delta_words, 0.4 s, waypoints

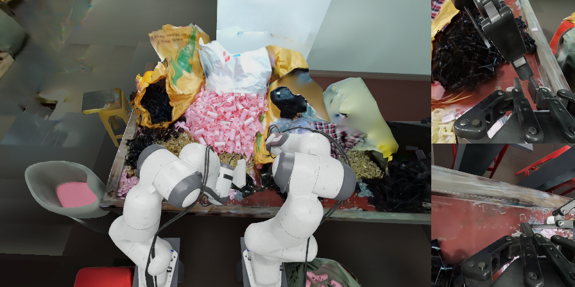R 267 1147 446, -47 75 -47, -86 -50 7, 2. L 241 1151 450, 86 51 -6, -7 0 -100, 17. Camera 1241, 2 84 54, 100 -2 0

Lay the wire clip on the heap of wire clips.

R right 2 up 3 tipaway 0 open 15 L right 1 up 1 near 1 tipaway 0 close 17
